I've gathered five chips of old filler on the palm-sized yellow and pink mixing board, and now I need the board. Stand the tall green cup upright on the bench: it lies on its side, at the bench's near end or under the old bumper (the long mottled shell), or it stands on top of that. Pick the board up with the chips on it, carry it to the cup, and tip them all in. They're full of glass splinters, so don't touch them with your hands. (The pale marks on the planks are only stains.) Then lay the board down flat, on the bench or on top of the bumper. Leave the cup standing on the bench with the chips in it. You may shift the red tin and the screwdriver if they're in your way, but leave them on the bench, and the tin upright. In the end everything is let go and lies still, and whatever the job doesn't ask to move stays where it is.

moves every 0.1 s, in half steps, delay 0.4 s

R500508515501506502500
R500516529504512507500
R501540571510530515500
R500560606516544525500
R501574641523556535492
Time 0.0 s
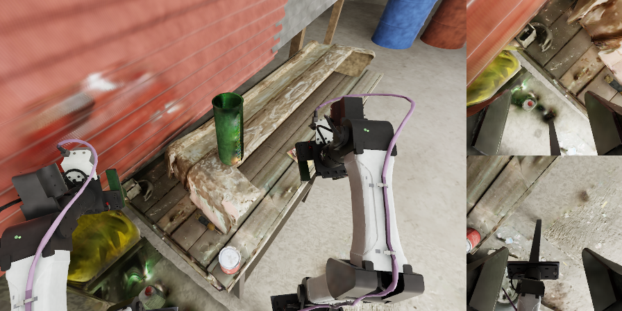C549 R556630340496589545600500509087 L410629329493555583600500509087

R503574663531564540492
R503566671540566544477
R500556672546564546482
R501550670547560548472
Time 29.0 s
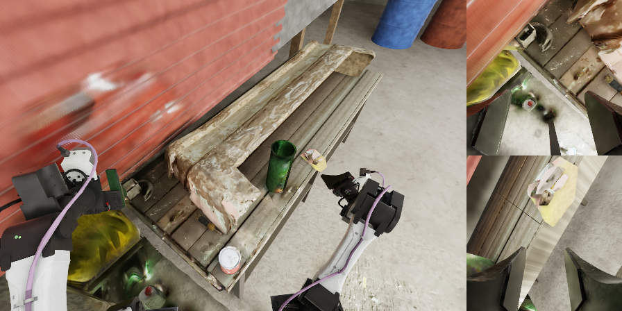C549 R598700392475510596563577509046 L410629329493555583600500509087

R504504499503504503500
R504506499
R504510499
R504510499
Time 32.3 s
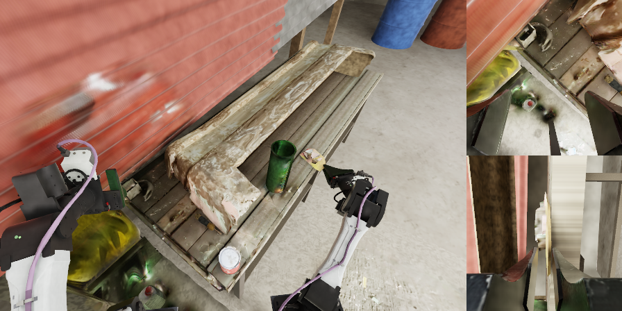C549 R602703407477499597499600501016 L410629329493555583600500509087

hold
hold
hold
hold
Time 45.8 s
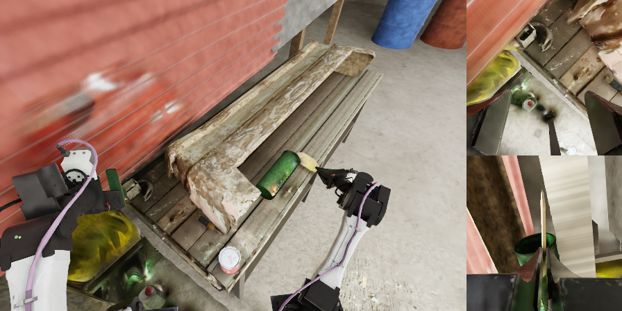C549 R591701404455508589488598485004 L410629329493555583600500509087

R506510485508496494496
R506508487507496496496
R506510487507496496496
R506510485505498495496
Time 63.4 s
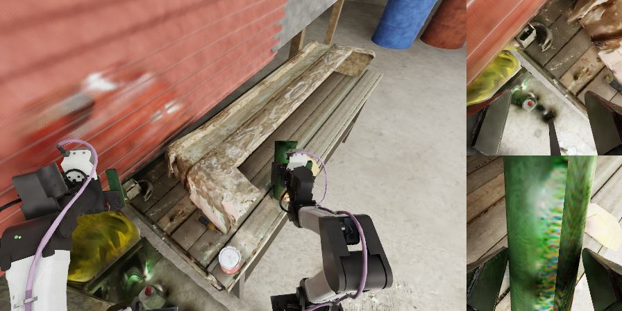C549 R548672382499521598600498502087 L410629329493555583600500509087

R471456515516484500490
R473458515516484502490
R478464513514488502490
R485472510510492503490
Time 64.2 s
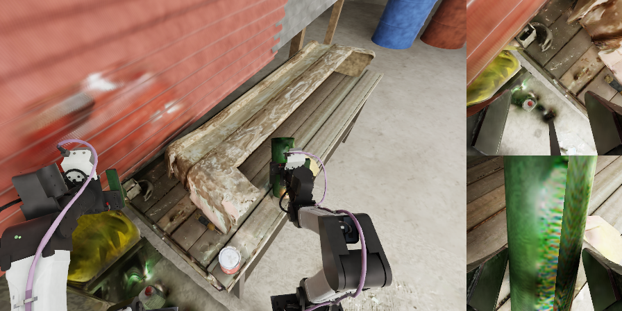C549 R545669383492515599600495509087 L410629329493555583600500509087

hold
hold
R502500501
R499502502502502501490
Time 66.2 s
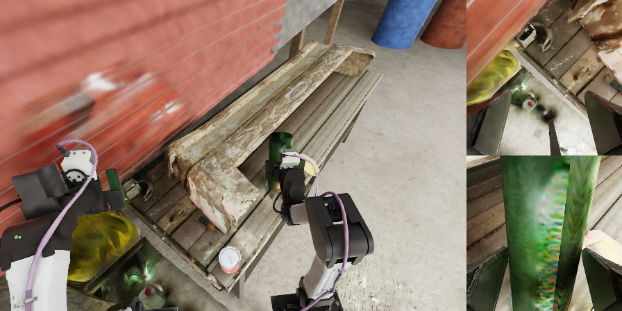C549 R543670389497503600600495503087 L410629329493555583600500509087

R483512493498492499490
R485516494496494499490
R489520493494494498490
R489520493494496498490
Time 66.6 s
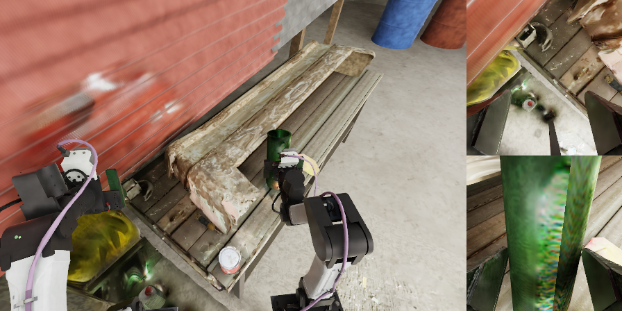C549 R540667389494499600600495506087 L410629329493555583600500509087

R489520493494496498490
R491518493494496498490
R493518496494496498490
R495516496494498498490
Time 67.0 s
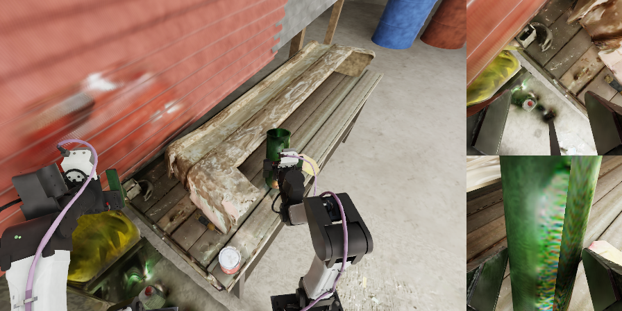C549 R540666389493497600600495507087 L410629329493555583600500509087

R496514499494498498490
R498510499
R500508500
R500506500
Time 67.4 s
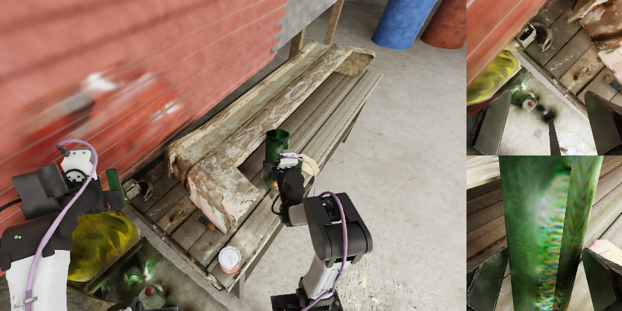C549 R539667389492497600600495508087 L410629329493555583600500509087

R500506500
R502506501
hold
hold
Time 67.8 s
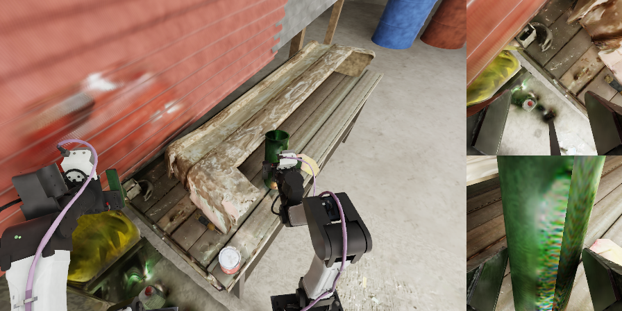C549 R538667389491498600599495509087 L410629329493555583600500509087

hold
R504496501
R504494501
R504492501
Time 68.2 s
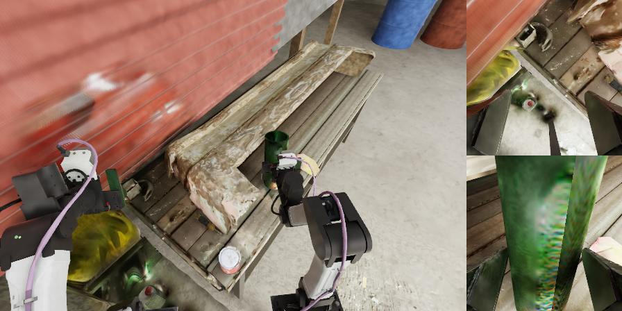C549 R538669389490500600599495510087 L410629329493555583600500509087

R504492501
R504492501
R504494501
R504494501
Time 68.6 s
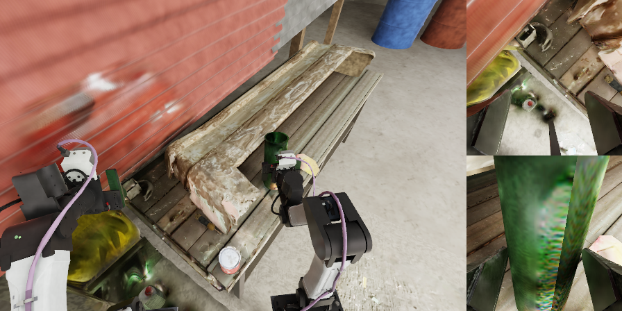C549 R538669388490501599599495510087 L410629329493555583600500509087

R504500501
R504504501
R505504495
R506506487
R507506481506502502490
R508502477508502502490
R515502477508504502490
R519504476508506502490
R523506475506508502490
R525506476505510504490
R526506482503510503490
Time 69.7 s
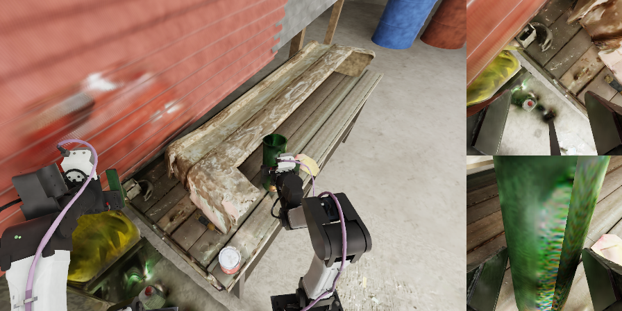C549 R536670386487500599599494513087 L410629329493555583600500509087

R525506486501510502490
R525506490501510502490
R525506492499510502490
R525506492499510502490
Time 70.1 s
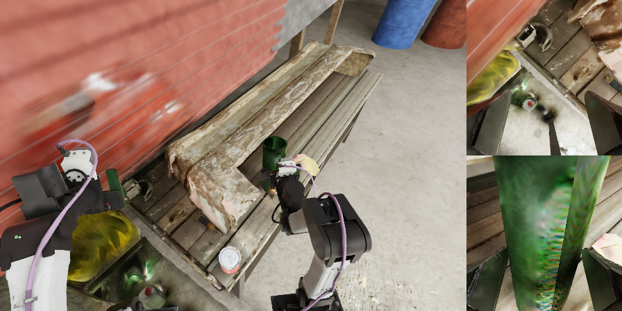C549 R536670383486497599599494514087 L410629329493555583600500509087

R524506494499510502490
R524506494499510502490
R524506496499510502490
R519506497499510502490
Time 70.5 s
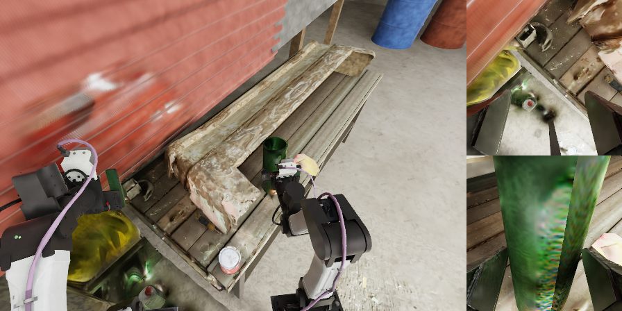C549 R536671382486496599599494514087 L410629329493555583600500509087

R517506498499508502490
R516506500498508501490
R514506502498506501490
R512506501
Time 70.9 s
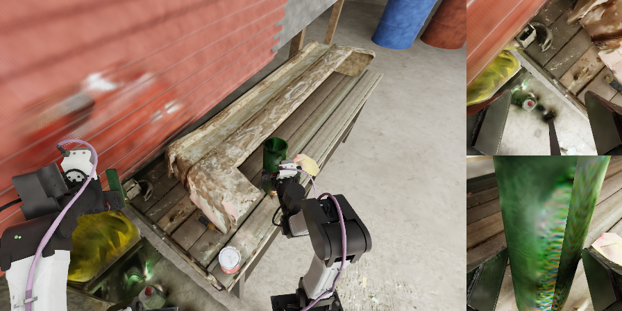C549 R536671381486496599599494514087 L410629329493555583600500509087

R508504502
R504504501
R500504500
R500504500
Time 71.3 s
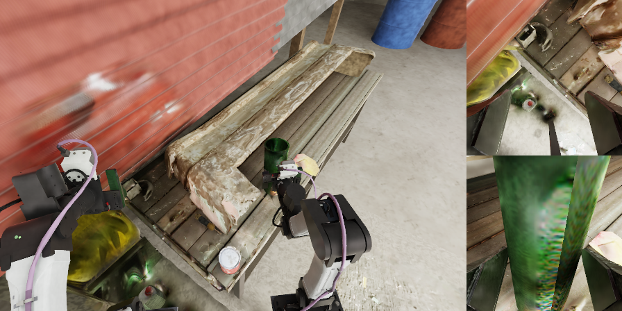C549 R538671381488496599599494512087 L410629329493555583600500509087

R500504500
R499504502
R499504502
R500504500
R499504502
R498504501
R498504501
R498506501
R498506501
R498510499
R498514499
R500514494
R501516488
R503518482
R503518476
R503520474
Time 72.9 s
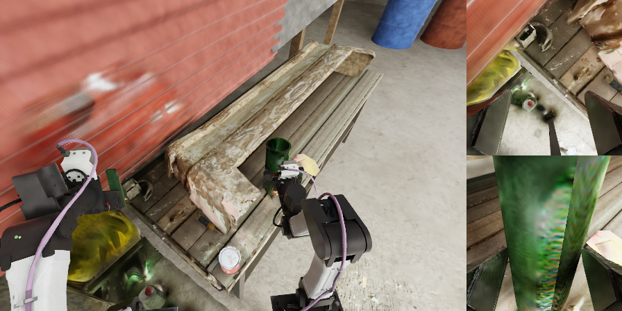C549 R538671381489495599599495511087 L410629329493555583600500509087

R503522474
R502520478
R501520480
R500520484
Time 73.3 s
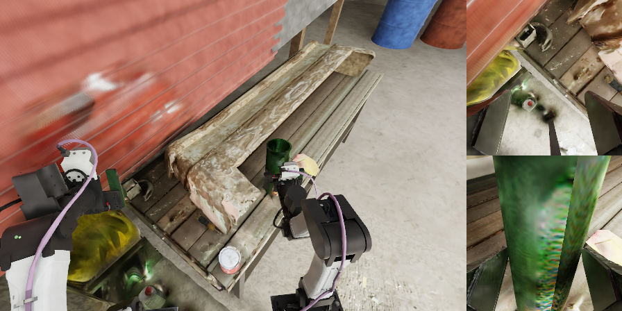C549 R539671380489494599599495510087 L410629329493555583600500509087

R500522485494500498490
R500520485494500498490
R500520485494500498490
R501520490494500498490
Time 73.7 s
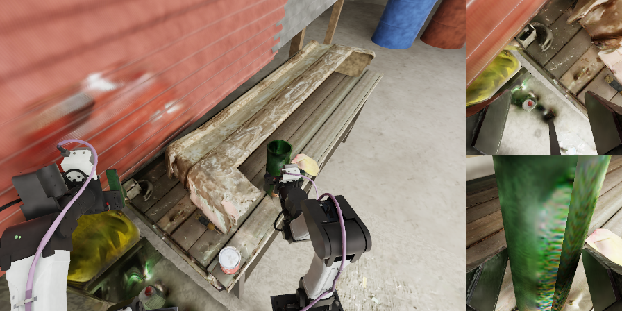C549 R539671379489493599599495510087 L410629329493555583600500509087

R500520494494498498490
R499518496492500498490
R499518498492498498490
R499518498494500498490
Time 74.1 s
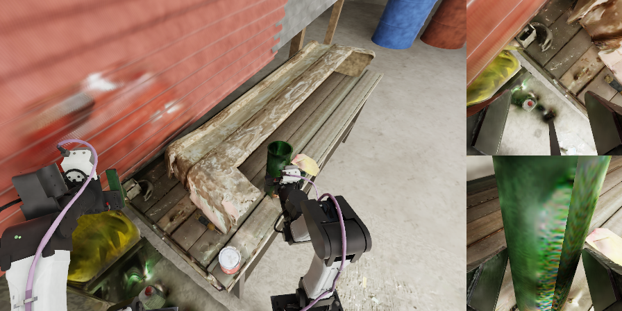C549 R539671378490493599599495510087 L410629329493555583600500509087

R499514498494500498490
R499514498
R498514499
R498514499
R498514499
R500514500
R502512501
R502512501
R500512500
R500512500
R502512501
R502512499
R502512501
R500512500
R500510500
R500512500496500499507
R500512500
R502510501
R502510501
R502510501
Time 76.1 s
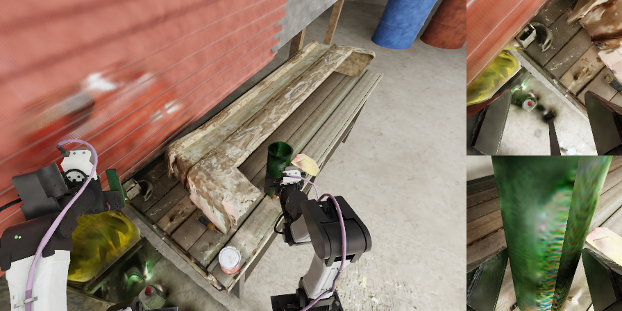C549 R539671377490493599599495510087 L410629329493555583600500509087

R500510500496500499514
R500510500
R500510500
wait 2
R496500499
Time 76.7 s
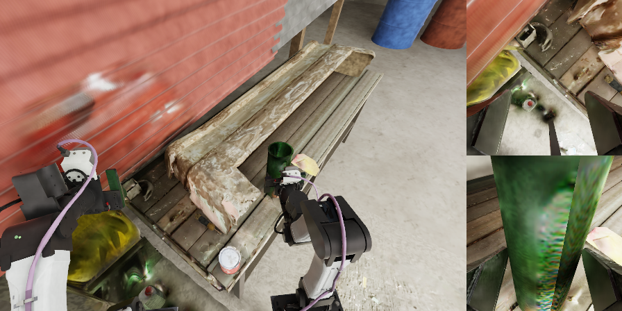C549 R540672377490494599599495510087 L410629329493555583600500509087

R497500497
R498500493498498499500
R500502492496498501500
R499504487494498500500
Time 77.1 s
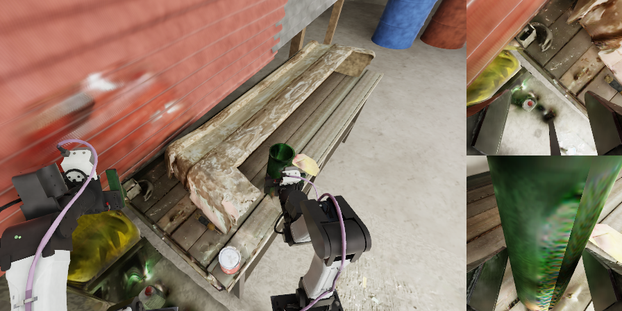C549 R540673377490495599599495509087 L410629329493555583600500509087

R498504483492498500500
R497506481490498499500
R499508481490498499500
R498514483488498499500
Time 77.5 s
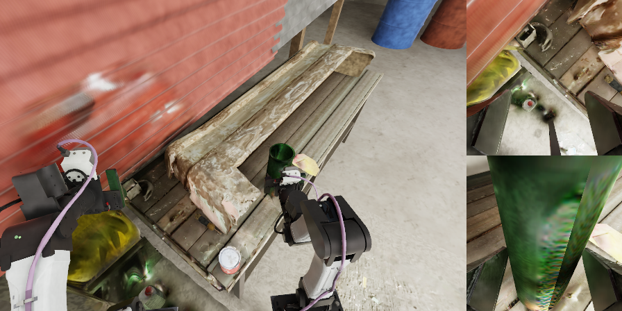C549 R540673377490495599599495509087 L410629329493555583600500509087

R500518485485500500500
R498524485484500500500
R500528484482500499500
R500530484480500499500
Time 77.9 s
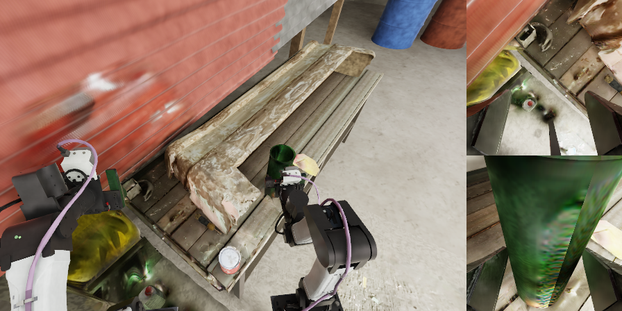C549 R540673376490498600599495510087 L410629329493555583600500509087

R501534480478500498500
R500534477478500498500
R501536475477500500500
R500536477478500498500
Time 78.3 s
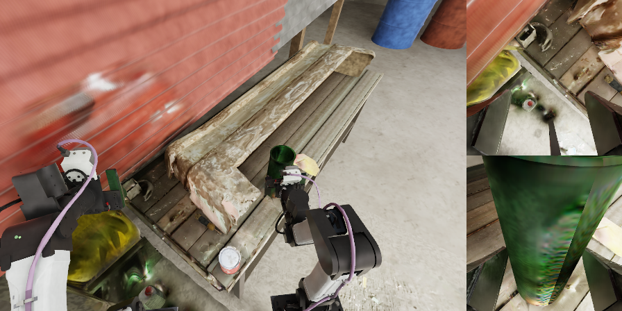C549 R540673375490501600599495510087 L410629329493555583600500509087

R500536477480500499500
R500536479482500499500
R499536481484500500500
R498534483484500500500
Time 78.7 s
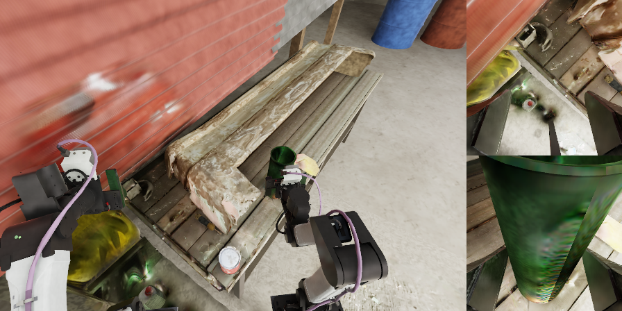C549 R540673374491505599599495510087 L410629329493555583600500509087

R498534483484500500500
R498534483484500500500
R498534483485500500500
R498534485485500500500
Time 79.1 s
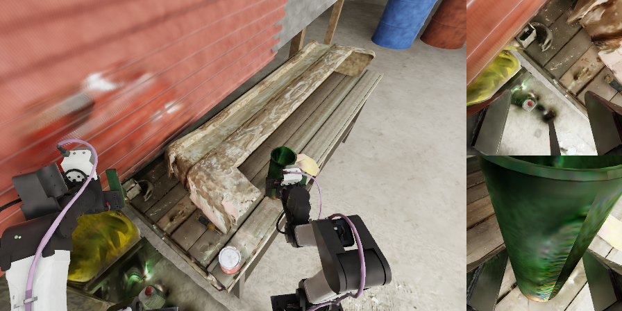C549 R541673373491507599599495509087 L410629329493555583600500509087

R498534485485500500500
R498534485485500500500
R498534485485500500500
R498534485485500500500
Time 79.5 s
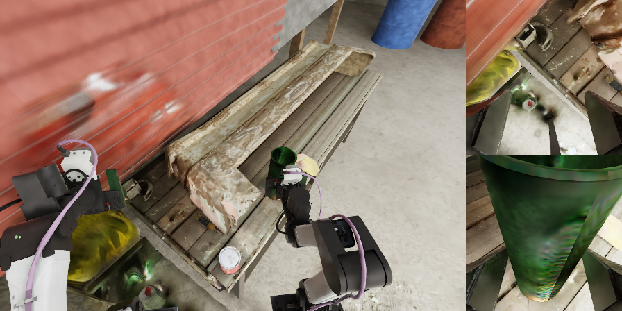C549 R541673373491507599599495509087 L410629329493555583600500509087

R498534485485500500500
R498534485485500500500
R498534485485500500500
R498534485485500502500
R498534485488500505500
R498534485488500507500
R498534485491500510500
R498534485492500512500
R498530485494498513500
R495526486496498515500
R494526486494498515500
R495524488494498515500
R491442516522498517500
R489384540547498517500
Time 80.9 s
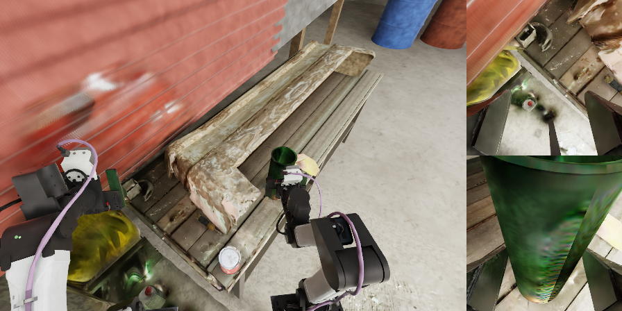C549 R541673373491506599600496509087 L410629329493555583600500509087

R490380543548500515500
R491380541549498511500
R491386539547498509500
R493404531542498507500
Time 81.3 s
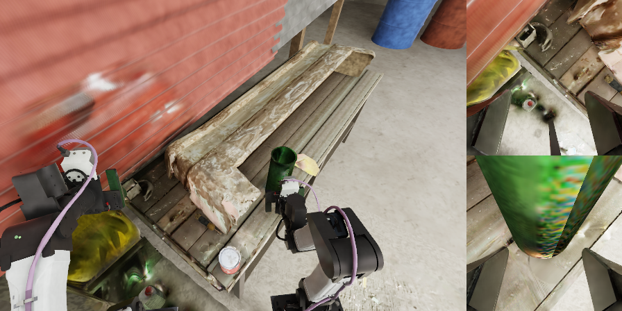C549 R541693365492531595600499509087 L410629329493555583600500509087

R496424524534500505500
R497438518528500504500
R498446514524500503500
R499456510520500501500
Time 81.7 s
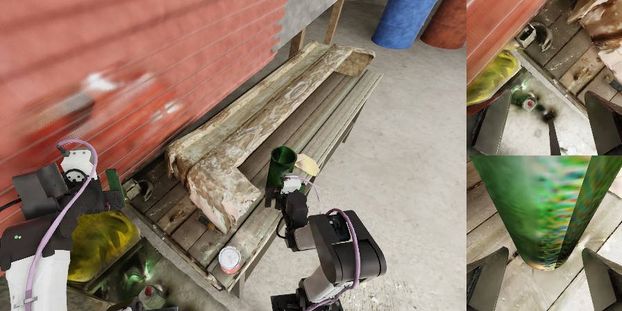C549 R541687368491524597600502509087 L410629329493555583600500509087

R500464508516500500500
R500474506512500501500
R501484502506500500500
R500494500
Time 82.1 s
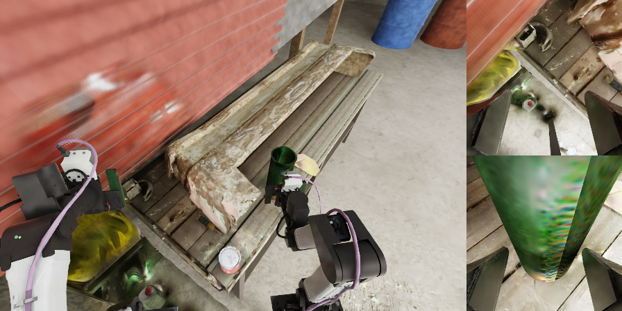C549 R540682369490516598600503509087 L410629329493555583600500509087

hold
hold
R500504500
R500504500
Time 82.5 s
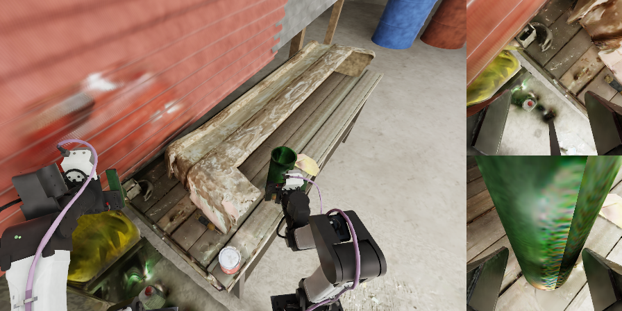C549 R540678370490510599600503509087 L410629329493555583600500509087

R500504500
R500504500
R500504500
R500504500
R500504500
R500504500
R501504498
R502504494
R501506488
R503504480496500499500
R504508472494498498500
R506516462488498499500
R507532452480494497500
R509540446476492496500
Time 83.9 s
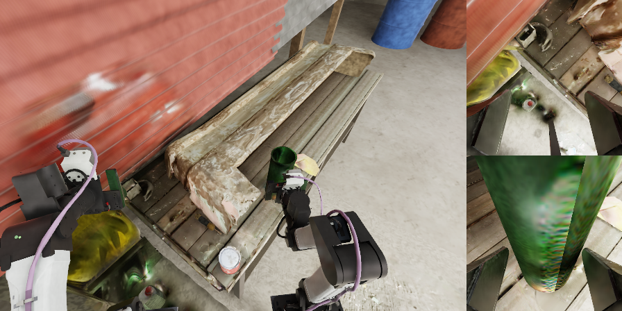C549 R540677371490509599599503509087 L410629329493555583600500509087

R507546444472488495500
R503552443470486496500
R501556444468486495500
R499562444468486495500
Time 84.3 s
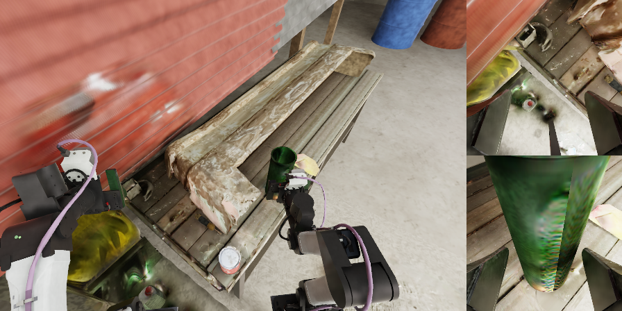C549 R541671368489506599599503511087 L410629329493555583600500509087

R497566451468488495500
R497568460470490496500
R494566467474492497500
R497560474478496498500
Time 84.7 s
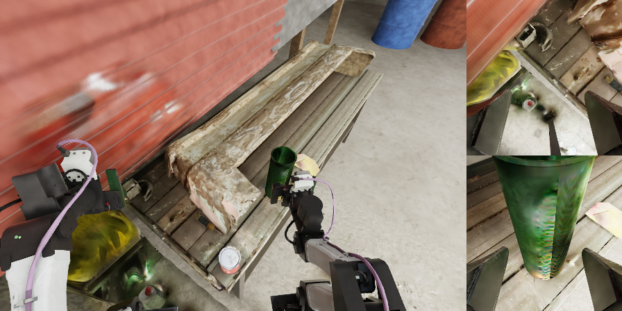C549 R543668362485509598599503515087 L410629329493555583600500509087

R498552479482498497500
R500546479484498498500
R499544481486498498500
R500536484488498499500
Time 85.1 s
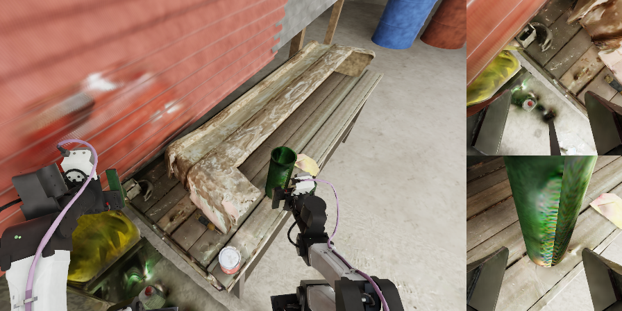C549 R542671359481515597598503519087 L410629329493555583600500509087

R501522490494500500500
R501510496
hold
hold
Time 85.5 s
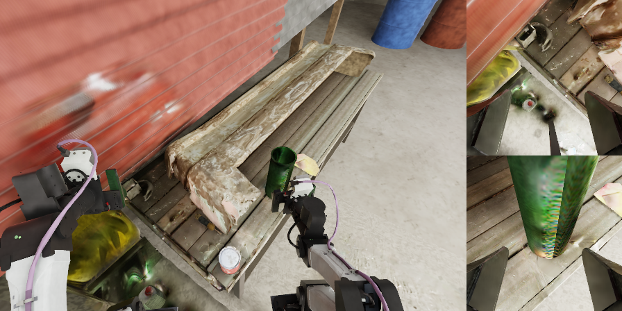C549 R542675357480520596598503520087 L410629329493555583600500509087

hold
hold
hold
hold
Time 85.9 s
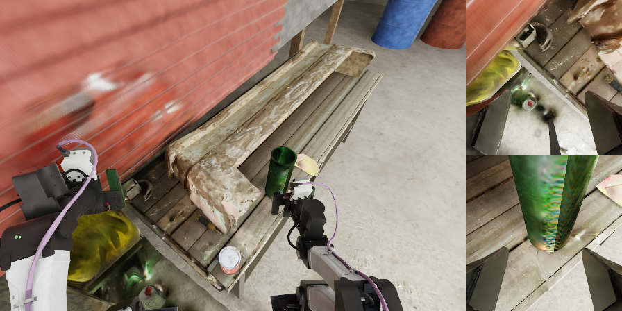C549 R542677356480522595598504520087 L410629329493555583600500509087

hold
hold
hold
hold
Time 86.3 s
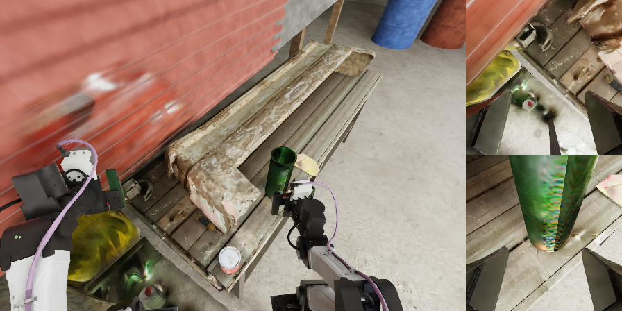C549 R542677356480522595598504520087 L410629329493555583600500509087

hold
hold
R501496502
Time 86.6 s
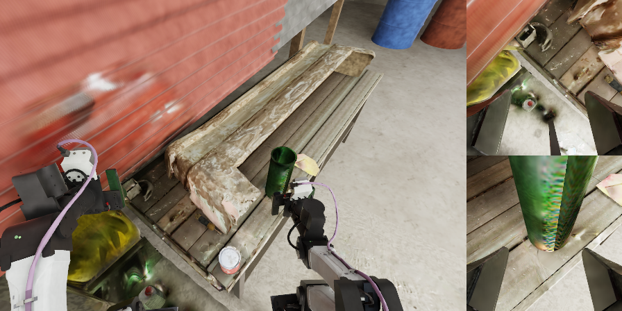C549 R542677356480522595598504520087 L410629329493555583600500509087

done
